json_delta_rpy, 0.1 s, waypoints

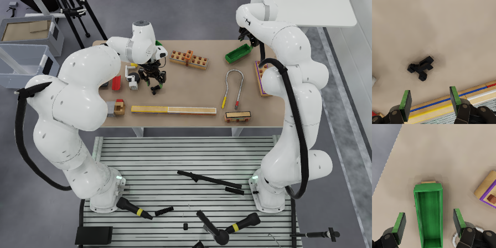R 752 -347 74, 0 0 -100, -83 -56 0, 74. L 470 171 72, -21 -5 -98, -25 -96 10, 62. Camera -192 -1 1043, 41 1 -91, 0 -100 -1

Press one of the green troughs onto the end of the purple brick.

{"right": {"position": {"x": -0.2, "y": -0.3, "z": -0.7}, "rotation": {"roll": 0.0, "pitch": 0.0, "yaw": 0.2}}, "left": {"position": {"x": 20.0, "y": 40.0, "z": 0.0}, "rotation": {"roll": 1.9, "pitch": 1.3, "yaw": 5.4}, "grip": 0.75}}
